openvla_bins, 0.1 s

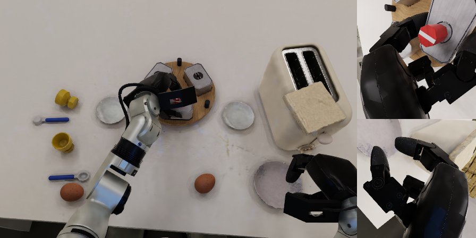R 236 139 562, -26 46 85, -10 -89 45, 21, tips 5 71 130, 4 100 126, -40 44 61. L 1 -38 714, 57 44 69, -7 87 -49, 53, tips -6 -54 133, -7 -116 135, -41 -42 56. Camera 677, 0 -45 -89

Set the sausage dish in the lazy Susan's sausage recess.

128 128 128 128 128 128 73 128 128 128 128 128 128 128 128 128 128 128 129 128 128 128 19 128 128 128 128 128 128 128 128 128
